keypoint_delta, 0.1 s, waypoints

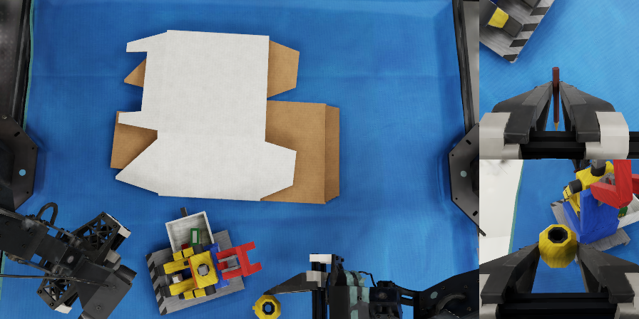R 66 650 -87, -88 47 -2, 4 11 99, 35. L -196 737 -37, 27 93 -24, -60 -3 -80, 5. Camera 789, 2 98 20, 100 -2 0

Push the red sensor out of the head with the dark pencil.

R542570497498500568500489498 L505504485462513531457513522
